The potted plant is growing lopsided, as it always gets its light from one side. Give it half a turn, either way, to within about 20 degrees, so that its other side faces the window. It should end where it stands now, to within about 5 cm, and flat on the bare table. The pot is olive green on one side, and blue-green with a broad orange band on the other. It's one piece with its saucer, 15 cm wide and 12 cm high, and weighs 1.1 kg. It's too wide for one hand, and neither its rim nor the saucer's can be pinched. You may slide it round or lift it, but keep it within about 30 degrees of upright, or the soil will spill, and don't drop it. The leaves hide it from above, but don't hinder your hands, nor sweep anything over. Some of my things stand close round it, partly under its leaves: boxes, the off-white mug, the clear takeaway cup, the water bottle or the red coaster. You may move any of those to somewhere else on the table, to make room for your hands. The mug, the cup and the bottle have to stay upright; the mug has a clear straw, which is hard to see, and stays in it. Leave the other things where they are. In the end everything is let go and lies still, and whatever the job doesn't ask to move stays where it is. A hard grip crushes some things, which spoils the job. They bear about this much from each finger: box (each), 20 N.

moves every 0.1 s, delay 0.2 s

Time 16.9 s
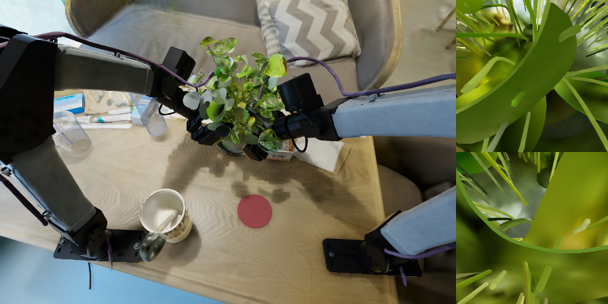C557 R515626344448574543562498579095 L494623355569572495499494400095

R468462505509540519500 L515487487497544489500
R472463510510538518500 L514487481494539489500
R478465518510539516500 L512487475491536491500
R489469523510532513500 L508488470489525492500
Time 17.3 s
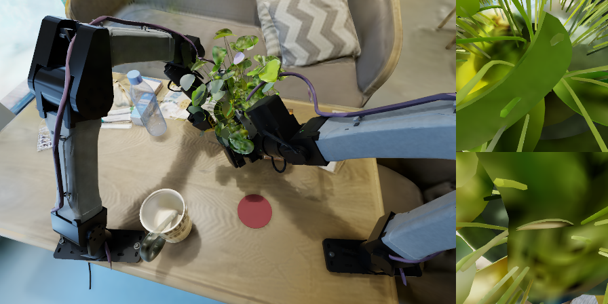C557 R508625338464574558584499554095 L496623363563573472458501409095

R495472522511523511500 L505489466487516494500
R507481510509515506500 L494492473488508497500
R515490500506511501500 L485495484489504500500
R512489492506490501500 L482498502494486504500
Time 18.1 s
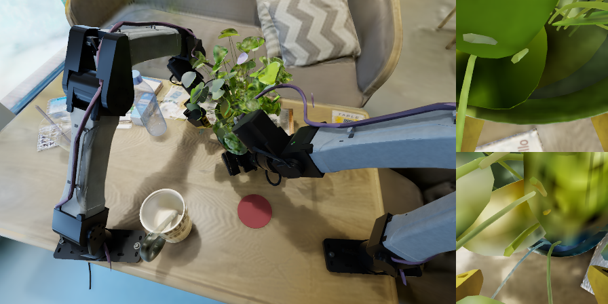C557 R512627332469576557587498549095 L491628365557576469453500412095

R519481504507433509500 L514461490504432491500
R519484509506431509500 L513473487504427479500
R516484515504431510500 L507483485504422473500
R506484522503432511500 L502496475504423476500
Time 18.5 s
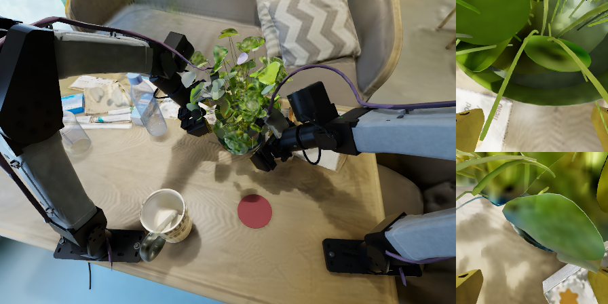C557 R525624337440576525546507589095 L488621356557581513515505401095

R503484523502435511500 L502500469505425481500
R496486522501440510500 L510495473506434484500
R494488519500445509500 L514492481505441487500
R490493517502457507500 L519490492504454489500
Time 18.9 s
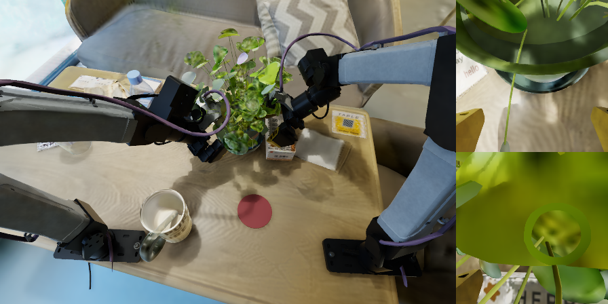C557 R526623352431572491495508600095 L489625342547576545565505424095

R488496518504467506500 L522492495503466492500
R492495505502479504500 L512495499502478495500
R497495495500488502500 L500498499500486497500
R503495487497494499500 L491501499499491499500
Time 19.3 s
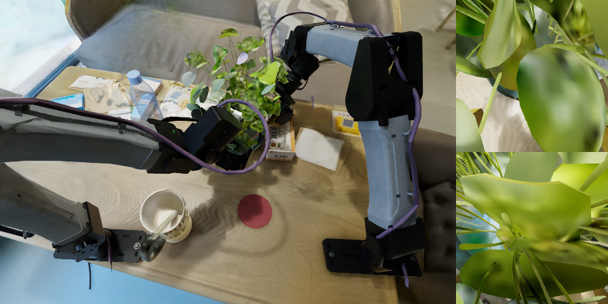C557 R520623366436569467453498588095 L501622336531569565589502455095

R503495492498497499500 L492502499499494500500
R502497497 L495502498499496500500
R502498499 L496502498
L497502498
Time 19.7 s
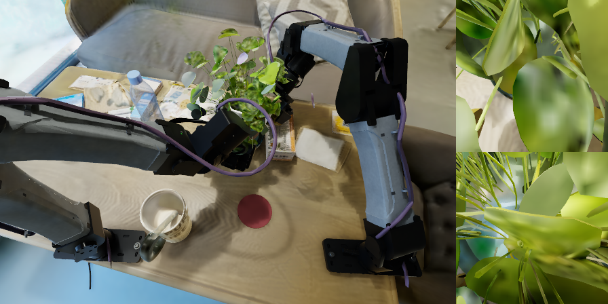C557 R521622363437567461448501586095 L500622337528569567592501461095

L498501498
L499501498
hold
hold
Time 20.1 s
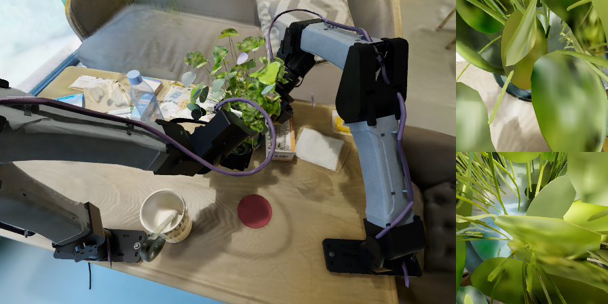C557 R521622363437568461448500585095 L499622337526569567593501463095

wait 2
R496501499500502500500 L506499511
R492500497 L512498522500502499500
R490500496500503500500 L516498527
R487496496500504500500 L517499528500504499500
R485490492499503502500 L520493520502504496500
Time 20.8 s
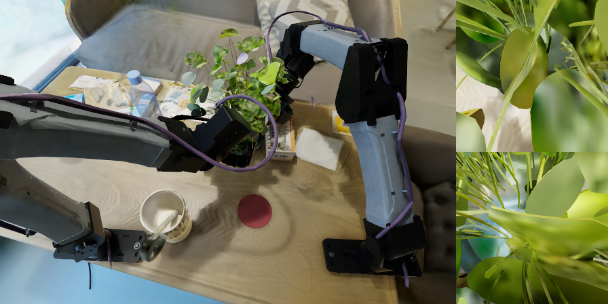C557 R521623363438568461448502586095 L500622340525569567593501464095

R484484488497501503500 L522485515504504492500
R485482483497508504500 L516483513505512492500
R486482479496516504500 L510482514506520493500
R485481476497524505500 L508480514507531492500
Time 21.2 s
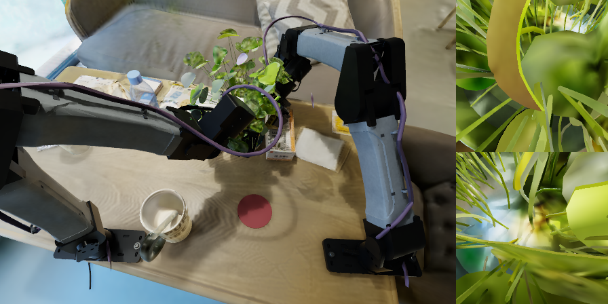C557 R519625362437568462451504587095 L502621345526569568593500464095

R482480475497528506500 L507477515509537492500
R478479477498532508500 L506477517510542492500
R474478479499534509500 L506477518512545492500
R470476481501537510500 L505479517512549492500
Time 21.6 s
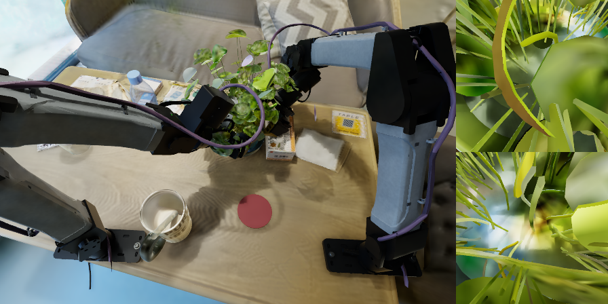C557 R521625357432570479474503597095 L500622345543571556580498440095

R467474483503539511500 L504482515511552492500
R464470486504541513500 L506484512510554492500
R462466491506543514500 L508486510508555492500
R460463493507544517500 L510488507506555491500
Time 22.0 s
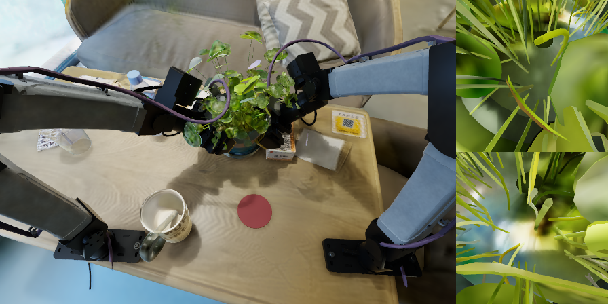C557 R519626350432573510516501599095 L495622348563571531548495412095

R458460494508545519500 L510489502505555490500
R457458495508544521500 L511490498503553490500
R457457496508543522500 L510490494501550489500
R459458497509541522500 L511490491500547489500
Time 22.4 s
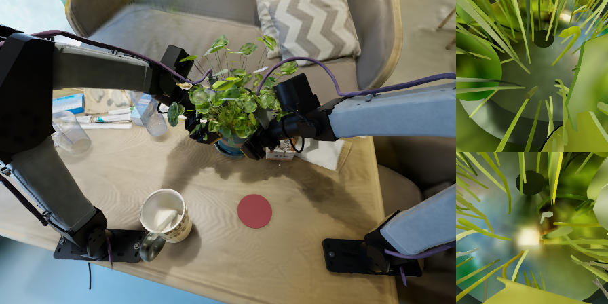C557 R515626344453575546565495575095 L493622354570572494497494400095

R461459498510539522500 L511491487498544489500
R463461503511536521500 L511491485496539489500
R464463508511535521500 L510491484495535489500
R470464512511525520500 L509491483494524490500
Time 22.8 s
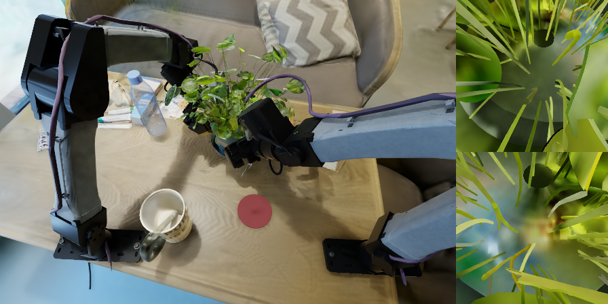C557 R511627339473575560587493549095 L493622357562572469460495408095

R475465513510516519500 L508492483495515491500
R490473509508509514500 L502495496497508494500
R503483505506506508500 L496498510498504496500
R505483499506505507500 L490499513496502497500
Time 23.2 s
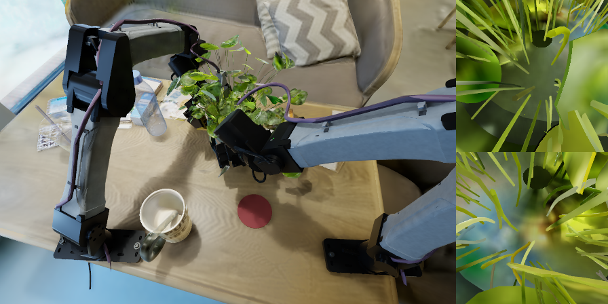C557 R507626337484574565595495529095 L494622358556571457440499420095

R506483492506504507500 L486502512495501497500
R503483494506504508500 L487502504494500497500
R500484499507504508500 L492502495493500498500
R499485505507505508500 L497502489492501498500
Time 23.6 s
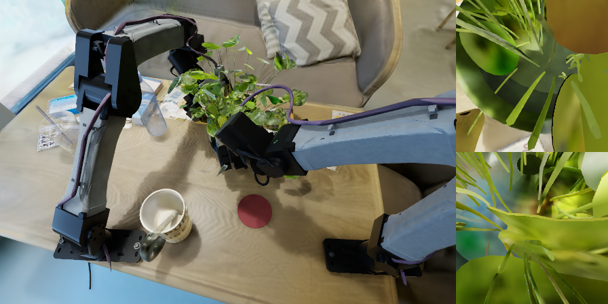C557 R509626333484574565595494529095 L491621365556572459439503421095

R499485507507505508500 L499502489492501498500
R498484507507504508500 L500502489492501498500
R497484507507504508500 L501502489492500498500
R496485507506503507500 L501502491493500498500
